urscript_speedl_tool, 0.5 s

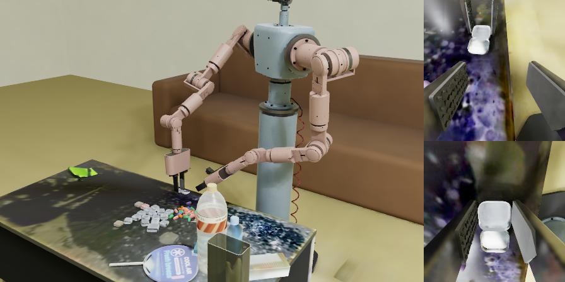R -160 919 1845, 3 99 -10, 61 6 79, 34. L -44 886 1800, -65 63 43, 55 0 83, 57. Camera 943, 0 34 94, 100 0 0

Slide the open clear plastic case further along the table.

speedl(in_tool([0.002, 0.001, 0.010, 0.00, 0.00, 0.00]), a=5) # right
rq_move(168) # right
speedl(in_tool([-0.004, -0.033, -0.026, 0.00, 0.00, 0.00]), a=5) # left
rq_move(76) # left
